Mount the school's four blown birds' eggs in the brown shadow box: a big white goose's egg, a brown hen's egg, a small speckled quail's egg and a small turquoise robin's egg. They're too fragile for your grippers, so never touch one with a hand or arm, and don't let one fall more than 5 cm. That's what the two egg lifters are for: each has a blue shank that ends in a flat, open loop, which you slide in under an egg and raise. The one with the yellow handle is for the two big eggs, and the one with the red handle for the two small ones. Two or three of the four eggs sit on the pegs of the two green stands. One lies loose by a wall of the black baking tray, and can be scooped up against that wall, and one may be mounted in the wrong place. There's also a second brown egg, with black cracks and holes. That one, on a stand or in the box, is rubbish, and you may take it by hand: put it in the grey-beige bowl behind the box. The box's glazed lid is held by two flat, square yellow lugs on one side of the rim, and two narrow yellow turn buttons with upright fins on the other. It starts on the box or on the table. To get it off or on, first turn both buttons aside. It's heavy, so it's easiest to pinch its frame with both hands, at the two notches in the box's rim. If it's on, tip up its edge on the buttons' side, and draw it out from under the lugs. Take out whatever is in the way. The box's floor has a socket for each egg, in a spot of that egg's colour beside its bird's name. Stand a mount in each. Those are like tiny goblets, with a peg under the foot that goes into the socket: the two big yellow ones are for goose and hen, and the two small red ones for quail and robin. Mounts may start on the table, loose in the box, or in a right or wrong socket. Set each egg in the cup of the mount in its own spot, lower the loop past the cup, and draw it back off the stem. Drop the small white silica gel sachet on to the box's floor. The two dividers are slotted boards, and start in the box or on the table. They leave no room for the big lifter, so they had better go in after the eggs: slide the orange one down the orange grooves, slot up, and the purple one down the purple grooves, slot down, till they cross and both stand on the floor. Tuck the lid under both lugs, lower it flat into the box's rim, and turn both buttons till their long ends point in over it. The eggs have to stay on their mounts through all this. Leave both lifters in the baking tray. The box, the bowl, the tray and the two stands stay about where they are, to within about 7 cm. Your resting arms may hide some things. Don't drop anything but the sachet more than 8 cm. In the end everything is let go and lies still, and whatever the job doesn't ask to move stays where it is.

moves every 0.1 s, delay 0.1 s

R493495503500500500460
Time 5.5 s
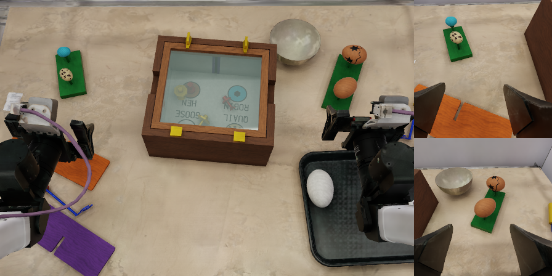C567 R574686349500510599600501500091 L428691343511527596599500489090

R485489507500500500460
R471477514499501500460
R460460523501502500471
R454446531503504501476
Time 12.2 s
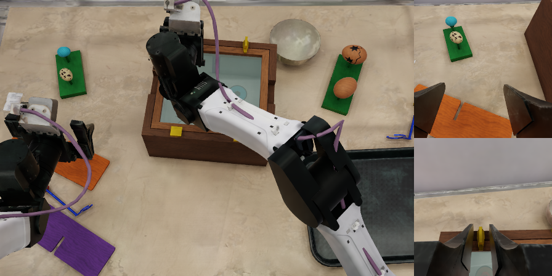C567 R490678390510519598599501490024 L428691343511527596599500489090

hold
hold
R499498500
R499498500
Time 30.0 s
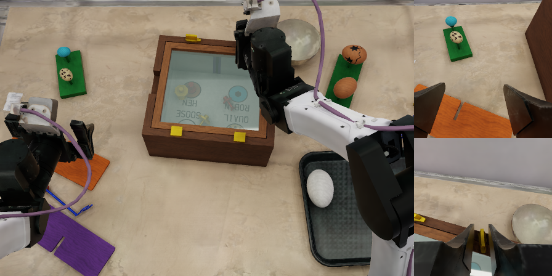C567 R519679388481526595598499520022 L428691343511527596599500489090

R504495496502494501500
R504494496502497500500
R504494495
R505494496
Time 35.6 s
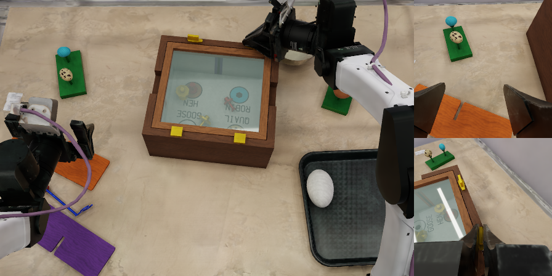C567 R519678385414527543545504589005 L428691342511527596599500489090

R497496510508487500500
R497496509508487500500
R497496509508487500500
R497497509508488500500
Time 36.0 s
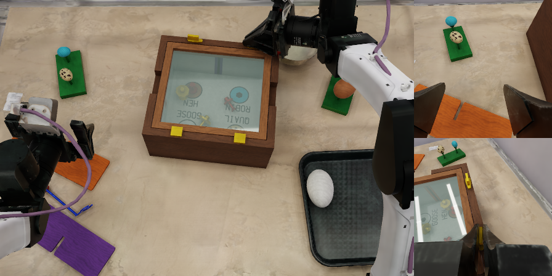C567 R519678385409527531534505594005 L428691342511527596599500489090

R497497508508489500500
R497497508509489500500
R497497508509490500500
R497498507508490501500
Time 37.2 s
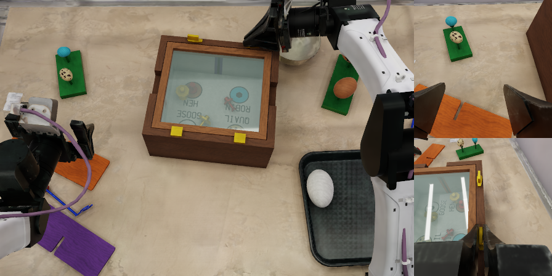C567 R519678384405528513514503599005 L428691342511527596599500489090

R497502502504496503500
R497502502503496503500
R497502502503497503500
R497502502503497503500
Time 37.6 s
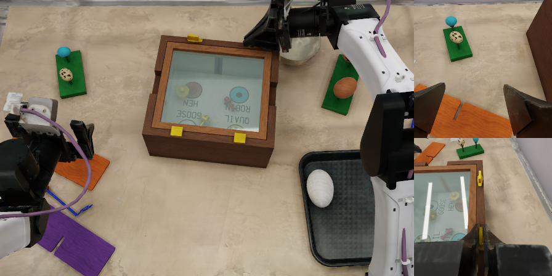C567 R519678384405528512513502599005 L428691342511527596599500489090

R497502502502497503500
R497501502502497503500
R497501502502498502500
R498501502
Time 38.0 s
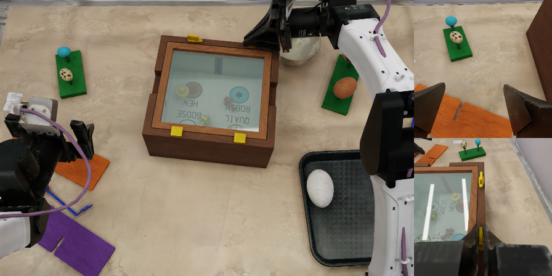C567 R519678384404525510511502599005 L428691342511527596599500489090

R499502503
R500501503
R500502503
R500501503502501499517
R500502503502501499517
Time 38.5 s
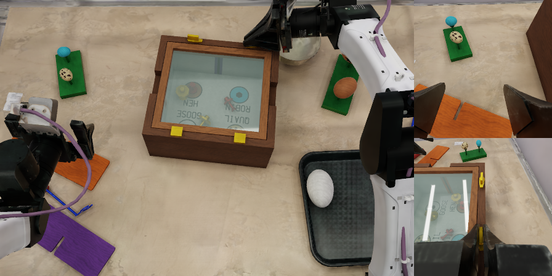C567 R519678384403524510510501599007 L428691342511527596599500489090

R500502502501501499513
R500505497496501498500
R500506496495501498500
R500506496495501498500
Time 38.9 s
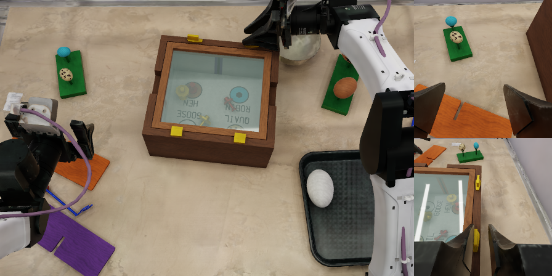C567 R519677386403523511510496599021 L428691342511527596599500489090

R500506496495501498500
R500505496496500499500
R499503496497500500500
R499501497
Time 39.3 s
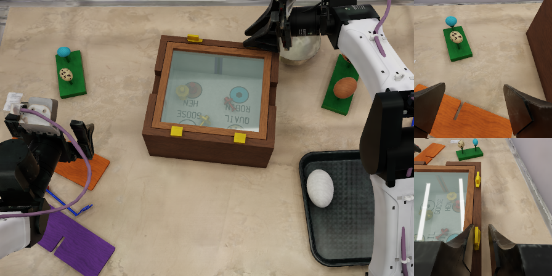C567 R519678386404525511511498599021 L428691342511527596599500489090

R499500498
R499500498
R499500498
R499500498
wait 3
R500492499 L508496503498500500460
R500484498 L515491506495500501460
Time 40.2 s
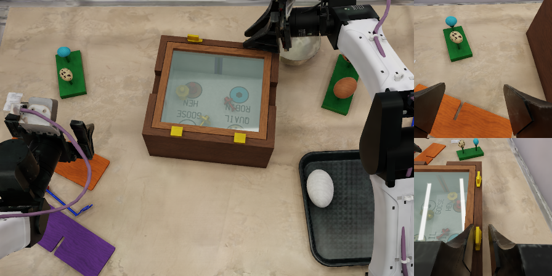C567 R519678385404525511511499599021 L428691342511527596599500489085

R499478496498503499500 L526483511491500501460
R499474494498506499500 L533474515490500501482
R499471494498508498500 L531476513488499501487
R501469493499511497500 L530486509484497501500
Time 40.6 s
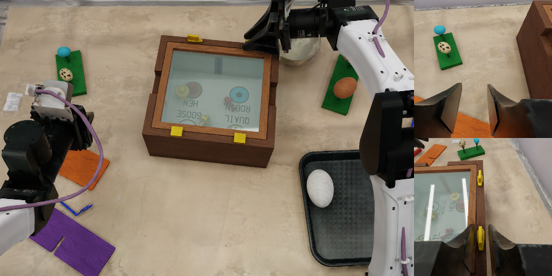C567 R519679384404527512513505599022 L437684347514531594599501485037

R503466495501514496500 L529494506481496502500
R503468493500516496500 L532494507480497502500
R504470493499517496512 L534498508478497502500
R503470491497517497512 L534501507477496503500
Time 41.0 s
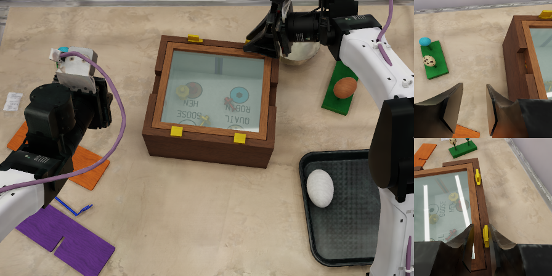C567 R520677382408533523526506596023 L448676353514541590599500485035

R504470490496517498509 L534503506477496503500
R504472491496518497500 L536504505477497504500
R503474489496518498500 L535506505478497504500
R503475489496517497500 L534506504478497504500
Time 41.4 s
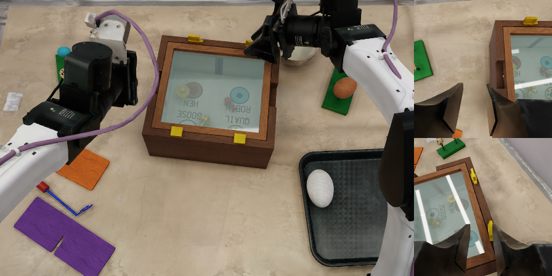C567 R521674379414538535541510591034 L461673359513556582599499485035

R506478492497521496500 L533508502479497504500
R510480496497525494500 L532508501479497504500
R512483494496527493500 L526509499482497504500
R513482495496529493500 L521509497483498504500
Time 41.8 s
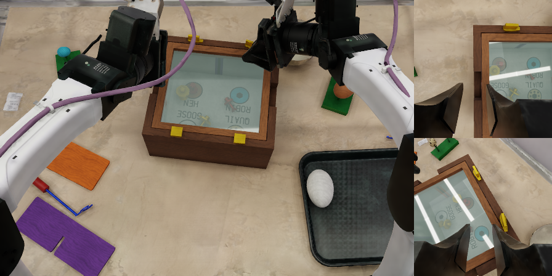C567 R520672374423545544556515582034 L474672365512568572599499485035

R514483494496529492500 L510510492487498504500
R516487493495530492500 L502507490491498503500
R517491492494531492500 L498506489494498503500
R518494490493531492500 L499503491496498502500
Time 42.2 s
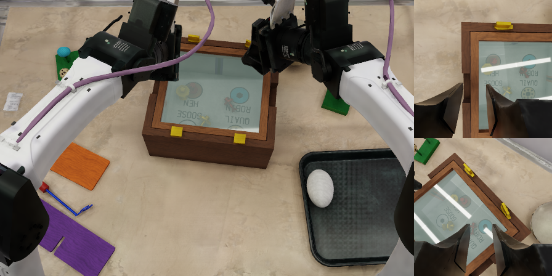C567 R521670370438554557574515566034 L478674365510575565599499486035

R519495490493531492500 L500501494497499501500
R520495489494531491500 L501499495
R521495489494531491500 L502499497
R521495488494531491500 L502499498
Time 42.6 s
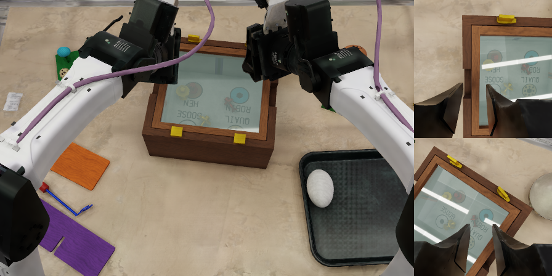C567 R522672366457564564588514545034 L477675363508577563599500487035

R521494488495531491500
R521491490496531492500
R519485496499525494500
R517481500501523495500
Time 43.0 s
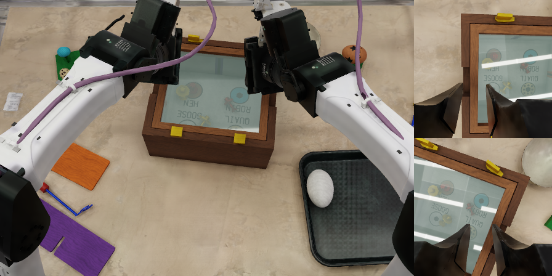C567 R524677360478574564597509522034 L478675363508578563599500487035

R516481502502521495500
R514485501501520495500
R512488501501516495500
R512491501500516494500
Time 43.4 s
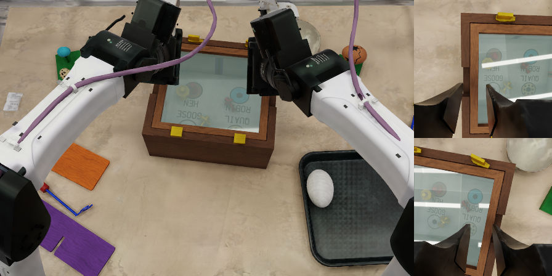C567 R526675357491576564600507506034 L478675363508578562599500487035

R512495501500516494500
R511496501499516494500
R510495502501513495500
R510492505502510495500
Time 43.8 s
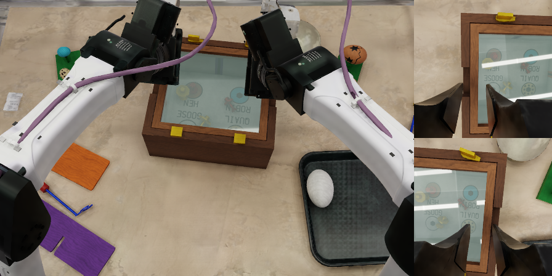C567 R527676355500579562600504495034 L478675363508578562599500487035

R510490506503507496500
R508489508504505496500
R507489509504504497500
R506489509505504497500
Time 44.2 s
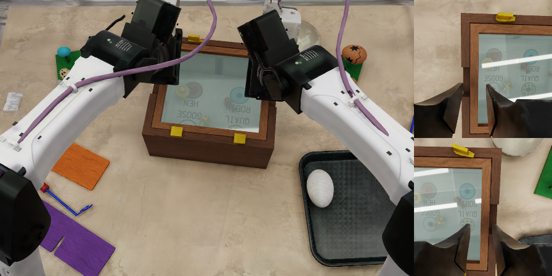C567 R528677355504580561600502491034 L478675363508578562599500487035

R505490508504503497500
R504494505503502498500
R503497503
hold
